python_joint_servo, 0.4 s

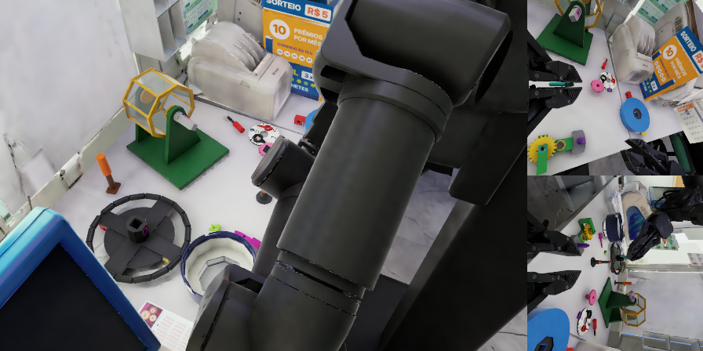R joints 21 -33 52 -42 5 -81 -20, 88 -142 73, 71 68 -17, 69 -72 0, 25. L joints -11 63 -76 -143 -12 38 -1, 217 16 157, 41 -63 -66, -87 -7 -49, 7. Camera -21 596 847, 27 -58 -77, -90 -43 0
right.servo_j([0.360, -0.579, 0.916, -0.735, 0.083, -1.410, -0.343])
right.gripper.move(0.025)
left.servo_j([-0.198, 1.099, -1.328, -2.487, -0.201, 0.666, -0.009])
left.gripper.move(0.007)

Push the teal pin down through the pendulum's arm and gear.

left.servo_j([-0.042, 1.209, -1.297, -2.299, -0.031, 0.176, 0.263])
left.gripper.move(0.000)
